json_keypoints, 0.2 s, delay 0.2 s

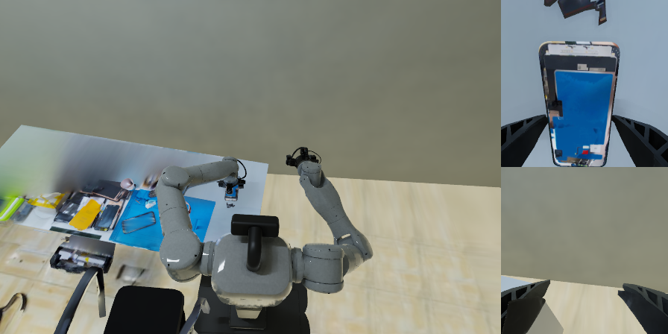R 578 -199 227, 82 8 -57, 9 -100 0, 79. L 504 129 13, 17 0 -98, 0 100 0, 70. Camera -191 7 1265, 55 2 -83, 6 -100 2
{"right": {"points": [480.2, -207.7, 295.0, 573.9, -149.6, 226.6, 582.9, -247.8, 226.6]}, "left": {"points": [483.1, 129.3, 130.7, 504.2, 174.3, 12.5, 504.0, 84.0, 12.6]}}

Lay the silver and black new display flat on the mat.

{"right": {"points": [480.3, -207.9, 294.9, 574.0, -149.7, 226.6, 583.0, -248.1, 226.6]}, "left": {"points": [481.4, 129.8, 134.9, 502.7, 154.2, 16.7, 502.6, 105.1, 16.8]}}
